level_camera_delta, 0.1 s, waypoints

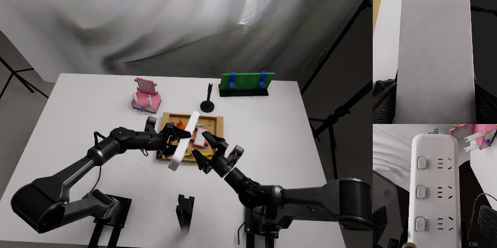R 52 667 312, -65 -2 76, -29 93 -23, 97. L -9 651 313, 93 33 16, 29 -93 24, 71. Camera 930, 0 86 51, 100 0 0

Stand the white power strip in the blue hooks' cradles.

R498500501501499500501 L500501500499500499459
